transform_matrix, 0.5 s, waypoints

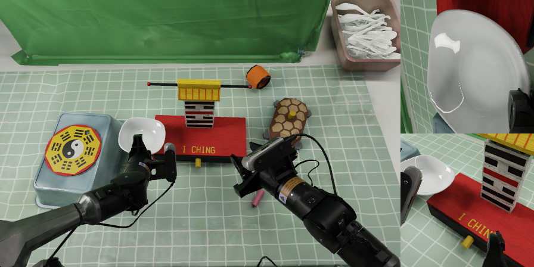R 254 -110 261, 70 51 -50, 59 -81 0, 47. L 310 137 118, 66 8 -75, -75 -3 -66, 3. Camera 6 -30 848, 45 2 -89, 2 -100 -2
right matrix: 0.401 0.591 0.700 0.254 0.296 -0.807 0.511 -0.110 0.867 0.002 -0.499 0.261; gripper: 0.047
left matrix: 0.080 -0.751 0.655 0.310 -0.996 -0.033 0.084 0.137 -0.041 -0.659 -0.751 0.118; gripper: 0.003

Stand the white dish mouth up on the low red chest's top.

right matrix: 0.402 0.590 0.700 0.254 0.295 -0.807 0.511 -0.110 0.867 0.001 -0.499 0.261; gripper: 0.048
left matrix: 0.069 -0.724 0.686 0.322 -0.998 -0.054 0.043 0.094 0.006 -0.688 -0.726 0.112; gripper: 0.000
